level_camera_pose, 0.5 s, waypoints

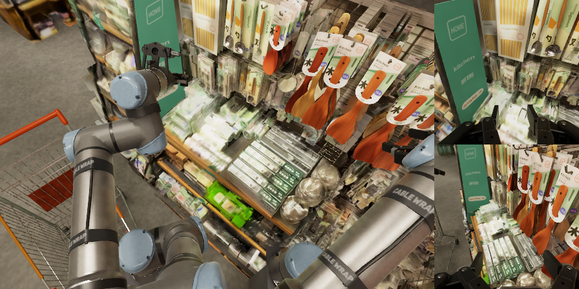R 430 483 336, -37 59 72, 89 2 45, 88. L -134 556 637, 18 57 80, 98 -1 -22, 45. Camera 1884, 1 84 55, 100 -1 0
R608621334463559572589502545088 L467639409518557580598499478045

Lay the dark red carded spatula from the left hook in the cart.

R609619331459556572588501548088 L469639412520554582597499477046
